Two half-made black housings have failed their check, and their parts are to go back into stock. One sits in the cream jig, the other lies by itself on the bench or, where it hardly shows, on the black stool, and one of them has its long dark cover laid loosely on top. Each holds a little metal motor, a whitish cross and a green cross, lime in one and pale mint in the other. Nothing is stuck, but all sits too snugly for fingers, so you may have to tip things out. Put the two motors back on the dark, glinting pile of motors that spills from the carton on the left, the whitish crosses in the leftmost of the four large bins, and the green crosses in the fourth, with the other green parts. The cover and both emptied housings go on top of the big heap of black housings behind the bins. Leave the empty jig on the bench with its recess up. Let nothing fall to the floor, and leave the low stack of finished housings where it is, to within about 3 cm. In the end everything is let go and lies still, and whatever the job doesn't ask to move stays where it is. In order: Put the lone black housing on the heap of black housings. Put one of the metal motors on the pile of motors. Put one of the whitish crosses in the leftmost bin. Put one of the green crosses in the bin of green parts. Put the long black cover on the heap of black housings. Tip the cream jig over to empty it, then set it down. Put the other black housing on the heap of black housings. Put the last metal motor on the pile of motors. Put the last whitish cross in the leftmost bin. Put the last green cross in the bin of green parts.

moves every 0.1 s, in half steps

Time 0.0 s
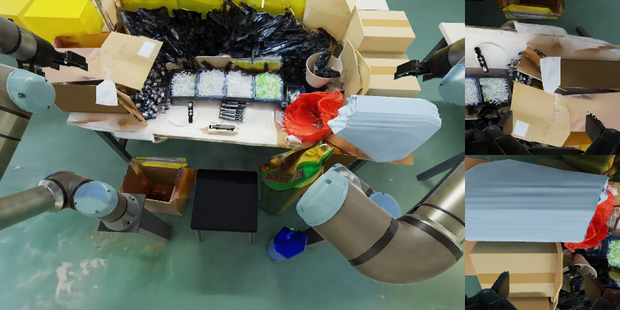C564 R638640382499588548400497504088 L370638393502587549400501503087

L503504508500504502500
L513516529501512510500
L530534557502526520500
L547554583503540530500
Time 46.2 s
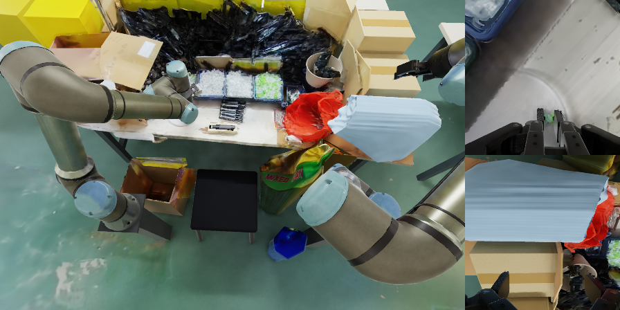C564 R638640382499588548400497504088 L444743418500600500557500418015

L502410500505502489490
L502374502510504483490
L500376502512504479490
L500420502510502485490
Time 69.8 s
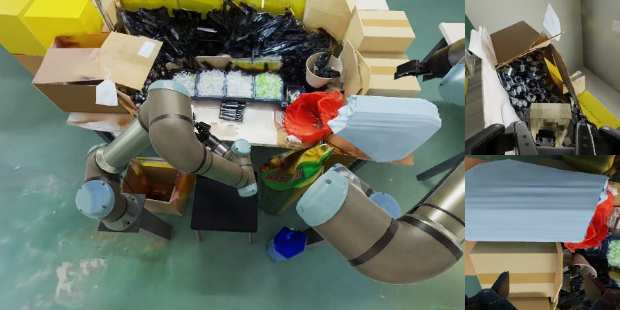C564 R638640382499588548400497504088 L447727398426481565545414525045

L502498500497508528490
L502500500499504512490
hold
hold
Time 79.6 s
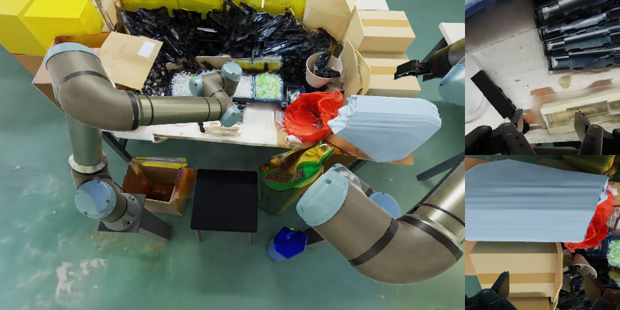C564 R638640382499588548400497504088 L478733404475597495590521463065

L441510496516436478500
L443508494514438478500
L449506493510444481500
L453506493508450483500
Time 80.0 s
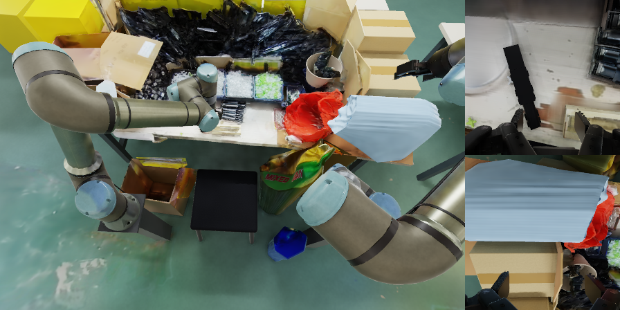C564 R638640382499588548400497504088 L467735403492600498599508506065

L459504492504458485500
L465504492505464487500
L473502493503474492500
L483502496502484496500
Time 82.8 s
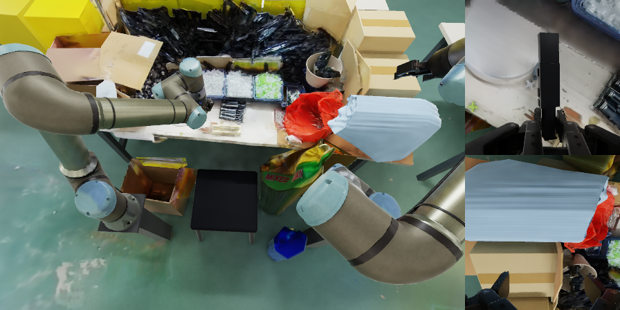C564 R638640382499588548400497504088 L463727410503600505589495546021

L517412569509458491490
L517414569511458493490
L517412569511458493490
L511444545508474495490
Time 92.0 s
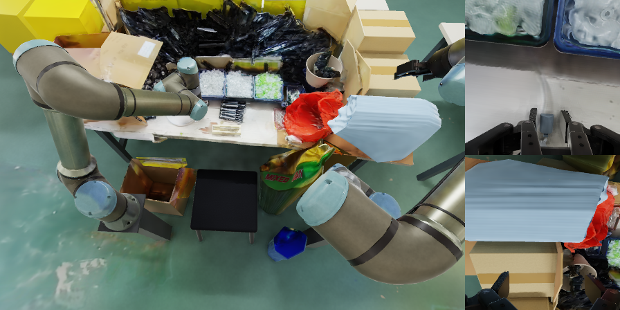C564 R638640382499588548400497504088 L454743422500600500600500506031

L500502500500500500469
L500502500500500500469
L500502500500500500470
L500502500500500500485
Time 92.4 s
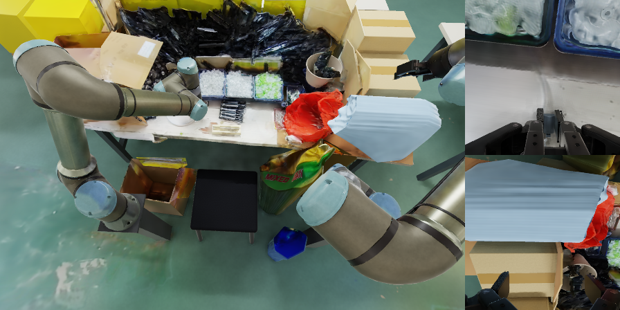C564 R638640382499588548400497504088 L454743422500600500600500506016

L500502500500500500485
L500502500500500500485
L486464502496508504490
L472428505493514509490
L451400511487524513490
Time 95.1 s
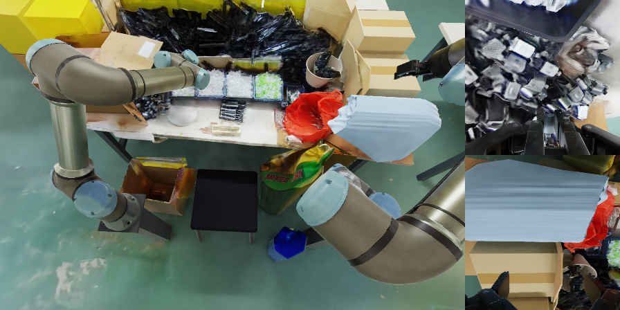C564 R638640382499588548400497504088 L394727435425564484536520409016

hold
hold
hold
L502500500500500500518
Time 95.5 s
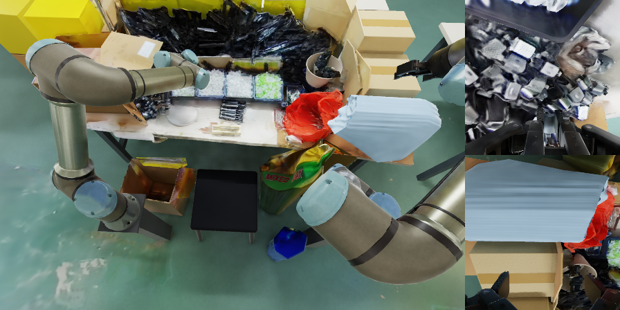C564 R638640382499588548400497504088 L394727435425564484537520409016

L502500500500500500518
L502498500500500500517
L502498500500500500509
L510492503
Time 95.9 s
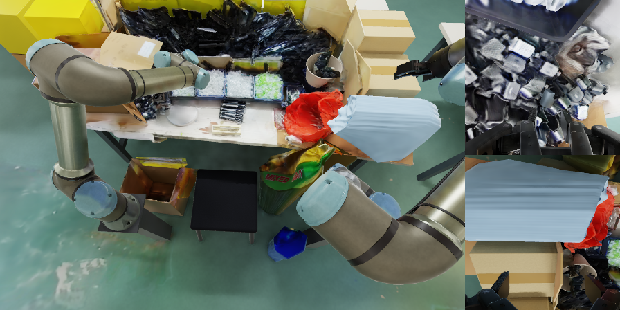C564 R638640382499588548400497504088 L394727434425564484537520409033

L519484504
L539466510
L556454512
L568444517
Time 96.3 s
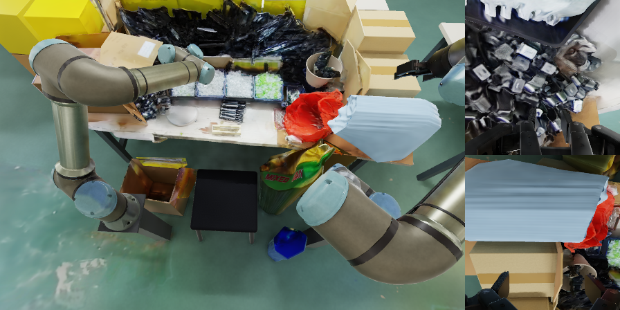C564 R638640382499588548400497504088 L401720436425564484537520409033

L566446513
L539468508
L517488504
hold
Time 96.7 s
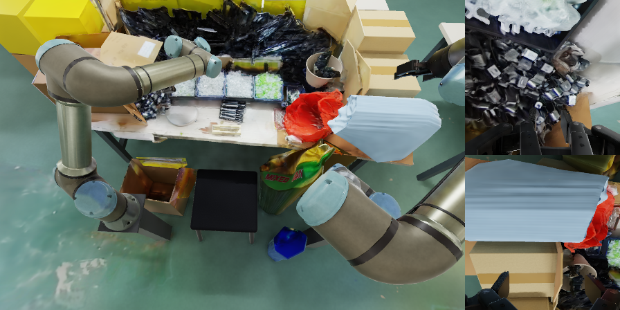C564 R638640382499588548400497504088 L408715438425565484537520409033

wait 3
L504504498
L513514493501500494500
L530530483502500484500
L545544473503502474500
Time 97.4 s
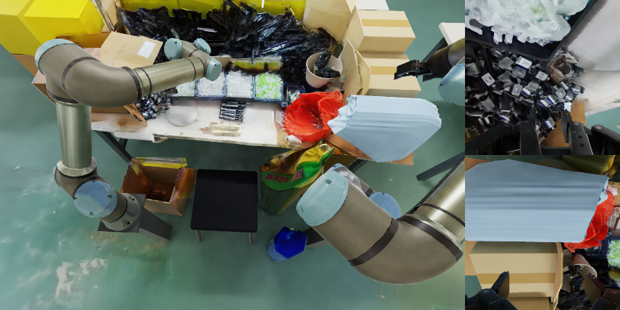C564 R638640382499588548400497504088 L411718436429569484538518409033

L561552467504504465500
L574558462504506459500
L584558457503508453500
L592556454505510451500
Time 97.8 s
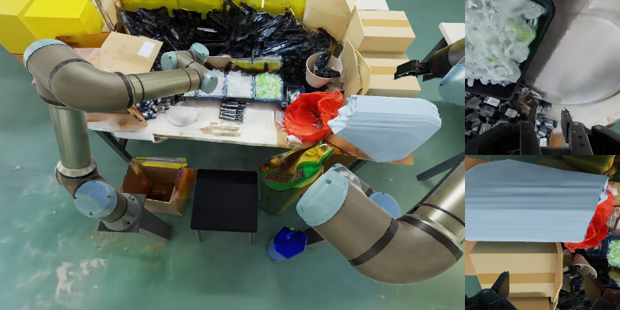C564 R638640382499588548400497504088 L423728430446583488539512408033

L593548452505514449500
L595540451507516449500
L591528452505518451500
L585518453505518455500
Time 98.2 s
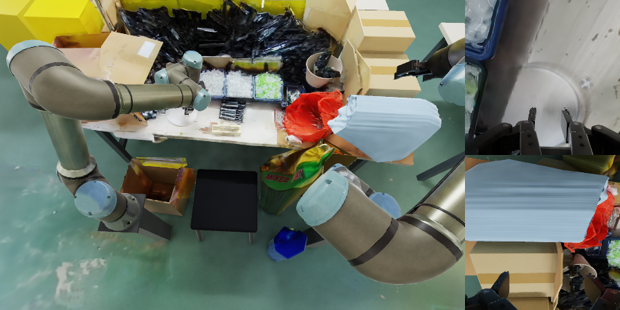C564 R638640382499588548400497504088 L439736422474597495532504405033

L574508456506518459500
L560502459506516465500
L545498469505512473500
L528498479502508484500
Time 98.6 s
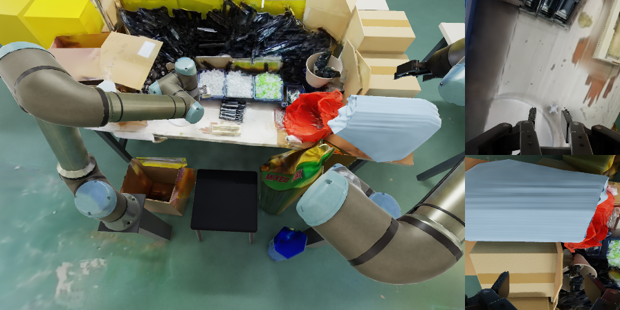C564 R638640382499588548400497504088 L452737414498600500523500403033

L513498491501504492500
L504500496
hold
hold
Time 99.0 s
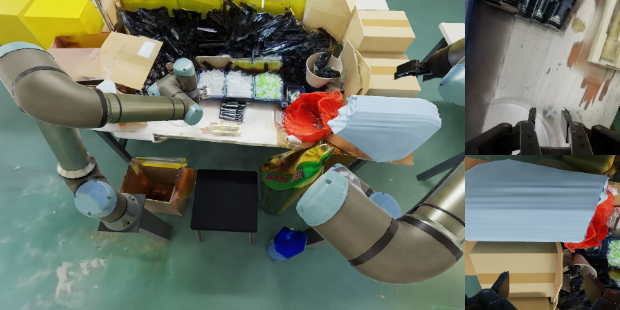C564 R638640382499588548400497504088 L453737414500600500521500402033

hold
L504506498
L506512495
L506520495
L506522495
L504524498
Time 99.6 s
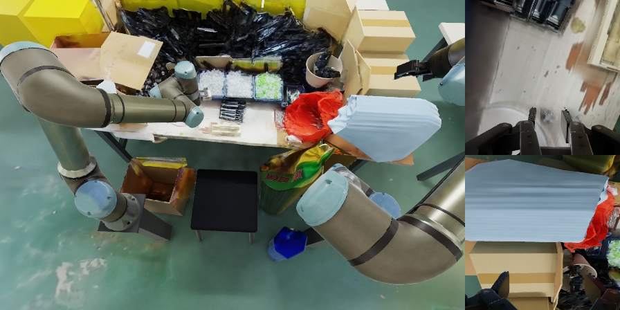C564 R638640382499588548400497504088 L454739413500600500521500402033

L502526498
L498522498
L500518498
L500508500498500500494
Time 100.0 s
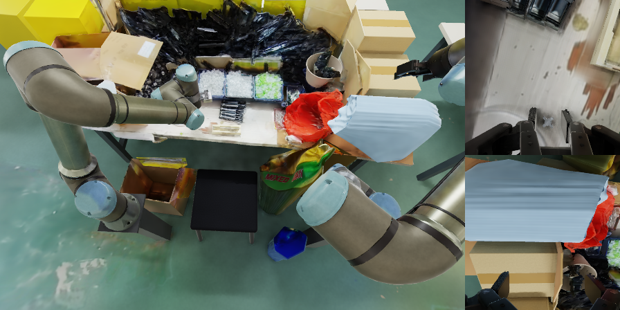C564 R638640382499588548400497504088 L454743413500600500521500402033

L500506500498500500494
L500502500500500500467
L498502500500500502473
L498502500500500502474
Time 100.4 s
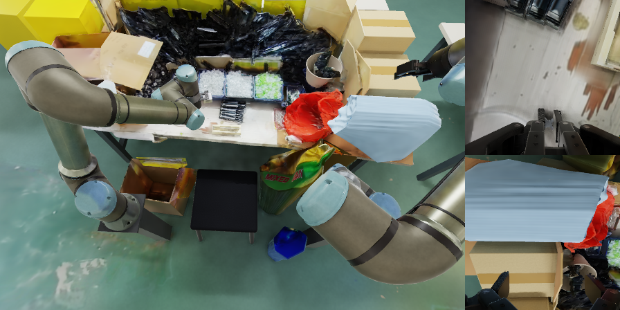C564 R638640382499588548400497504088 L454743413500600500521500402013

L500500500500500500487
L502502500500500500487
L500502500500500500487
L493464513502492498490
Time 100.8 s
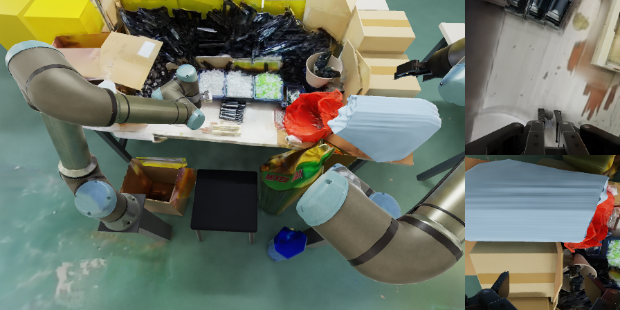C564 R638640382499588548400497504088 L454743413500600500521500402013

L489426525506484495490
L483400548511472491490
L480408558513466491490
L477414567515460488490
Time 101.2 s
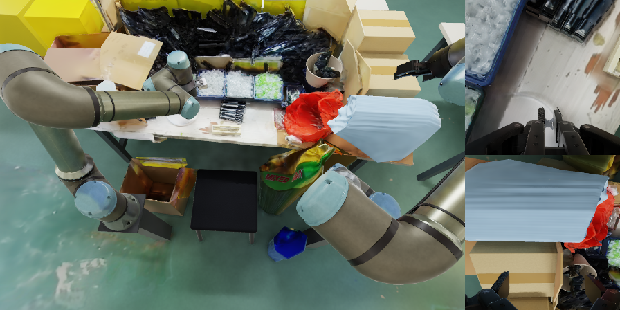C564 R638640382499588548400497504088 L451730420504600505535504406013

L477412567515460488490
L477410567515460486490
L477412567515462488490
L484444542509476493490
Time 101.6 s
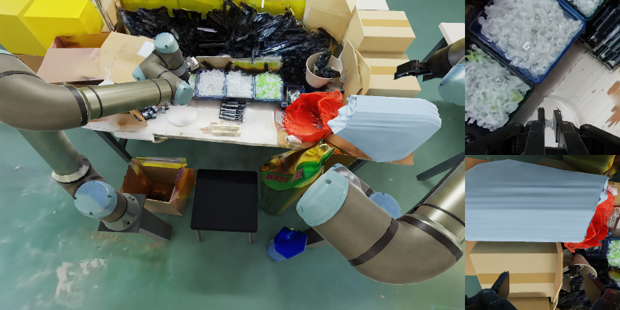C564 R638640382499588548400497504088 L447713433509598517559508420013

L494474519504490498490
hold
hold
hold
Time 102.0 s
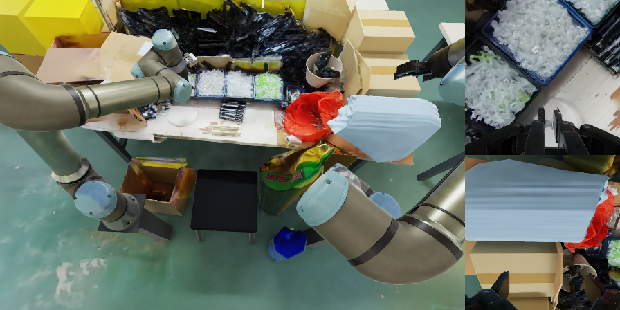C564 R638640382499588548400497504088 L446711434509598518561509421013

hold
L496508519502494498490
L488536556507480493490
L473570600513462489490
L457592623517452486490
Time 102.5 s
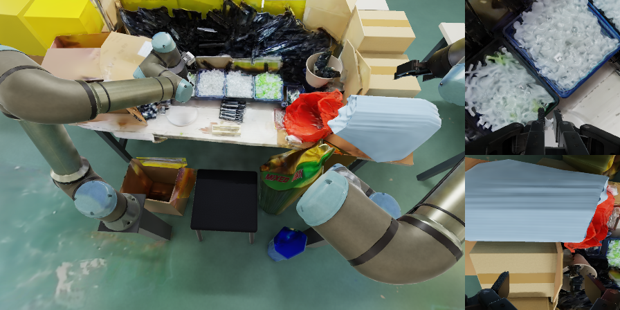C564 R638640382499588548400497504088 L443719445510596524573509432013

L450590616517452486490
L460566581513466491490
L480532536506484495490
L495508509
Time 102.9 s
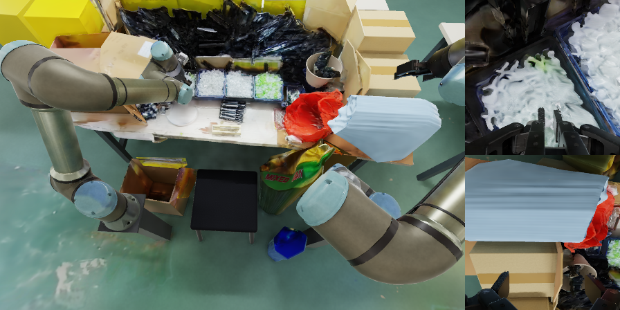C564 R638640382499588548400497504088 L437729458510594533585509447013

hold
hold
hold
L500500500500500500520
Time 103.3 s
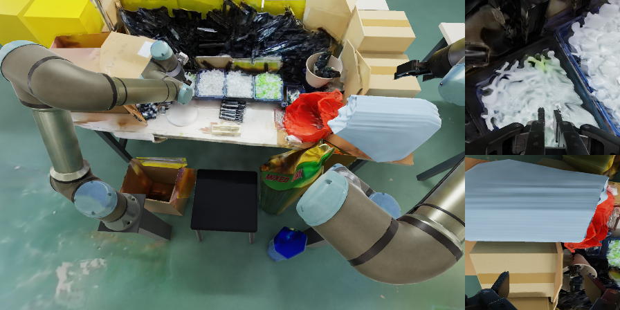C564 R638640382499588548400497504088 L437729458510594532584509447013

L500500500500500500520
L500498500500500500520
L500498500500500500511
L500488498
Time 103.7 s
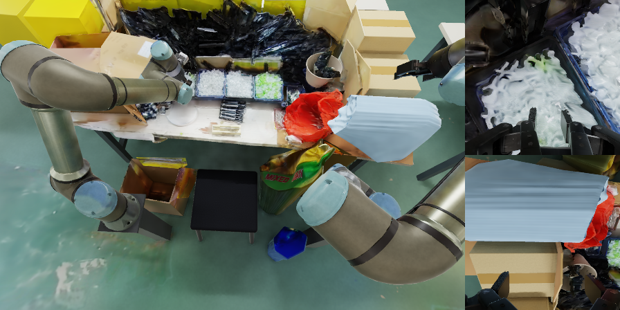C564 R638640382499588548400497504088 L437729458510594532584509447032

L500476496
L498446496
L500426496
L500412496
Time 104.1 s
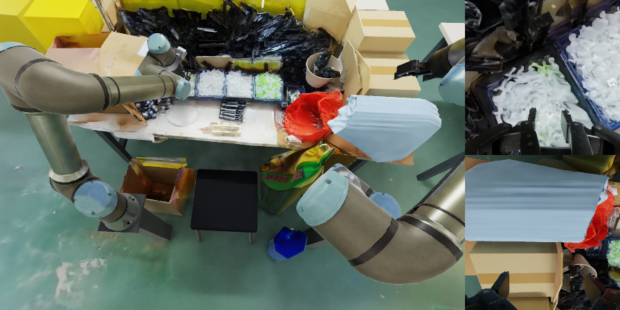C564 R638640382499588548400497504088 L437719458510594532585509447033

L500414496
L500446498
L502476500
hold
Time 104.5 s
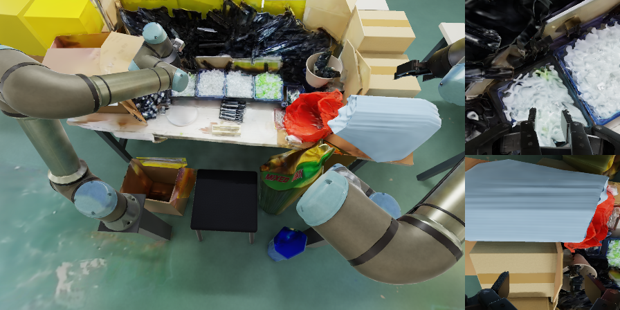C564 R638640382499588548400497504088 L437711457510594532585509447033

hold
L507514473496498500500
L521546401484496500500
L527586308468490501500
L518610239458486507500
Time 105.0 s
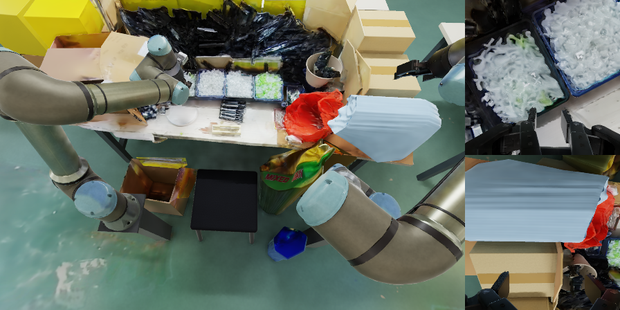C564 R638640382499588548400497504088 L440721435509597521587503450033

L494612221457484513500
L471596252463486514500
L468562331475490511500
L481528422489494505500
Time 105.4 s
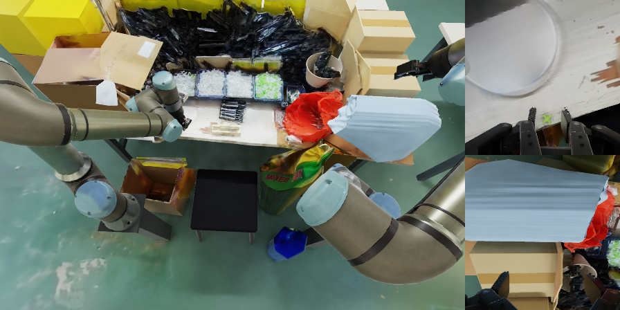C564 R638640382499588548400497504088 L437736396501600501590500457033

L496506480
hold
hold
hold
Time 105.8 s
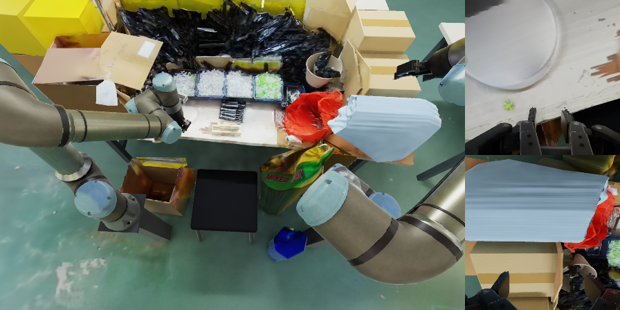C564 R638640382499588548400497504088 L436736395500600500590500457033

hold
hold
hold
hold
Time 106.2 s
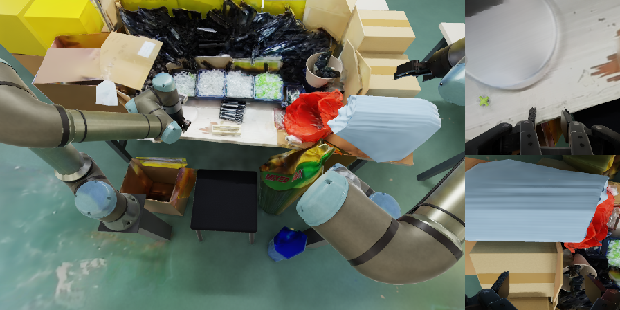C564 R638640382499588548400497504088 L436736395500600500590500457033

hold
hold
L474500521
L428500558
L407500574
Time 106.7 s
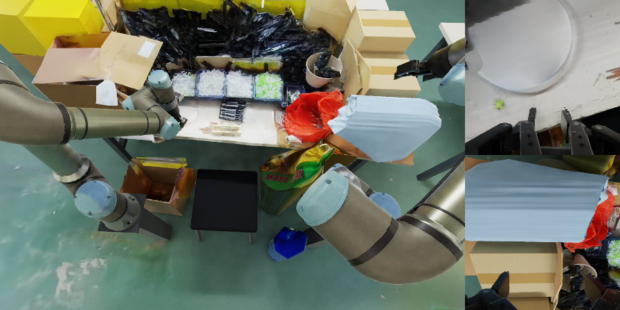C564 R638640382499588548400497504088 L432736398500600500590500457033

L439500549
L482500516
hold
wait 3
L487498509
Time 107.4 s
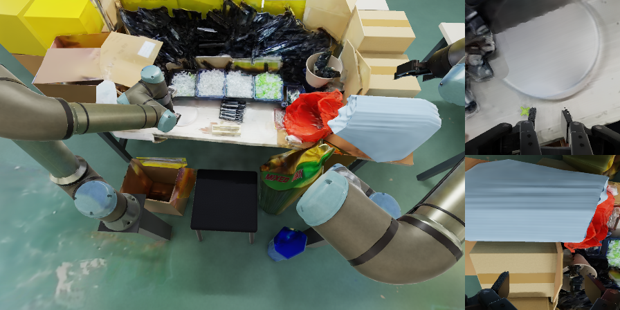C564 R638640382499588548400497504088 L424737404500600500591500457033

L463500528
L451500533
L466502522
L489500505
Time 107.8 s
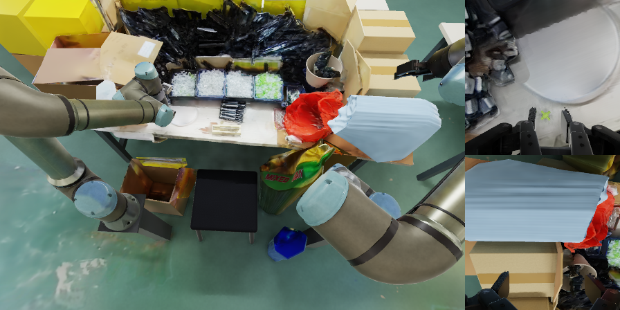C564 R638640382499588548400497504088 L418736409500600500590500457033

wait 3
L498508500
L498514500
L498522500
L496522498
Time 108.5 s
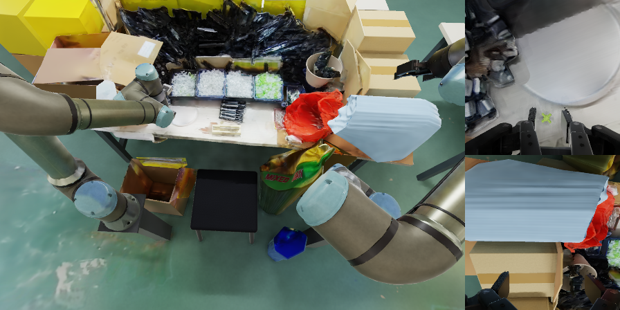C564 R638640382499588548400497504088 L418739409500600500590500457033

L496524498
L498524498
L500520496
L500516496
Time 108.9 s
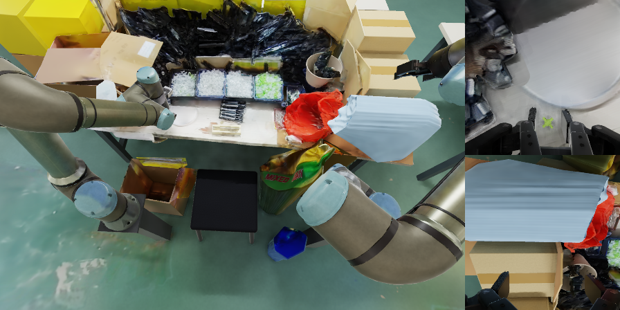C564 R638640382499588548400497504088 L417742409500600500591500457033

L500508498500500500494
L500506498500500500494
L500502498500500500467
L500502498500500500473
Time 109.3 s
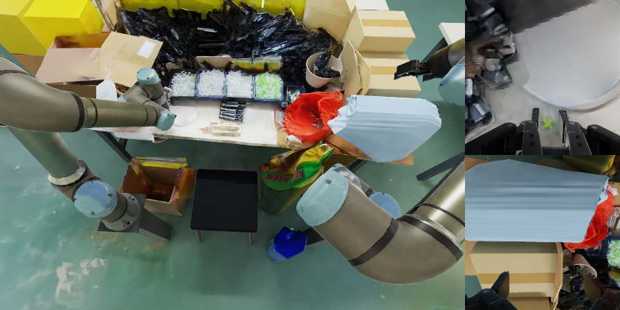C564 R638640382499588548400497504088 L417743409500600500591500458019

L500502498500500500474
L500502498500500502487
L500502498498500502487
L500502498498500500487
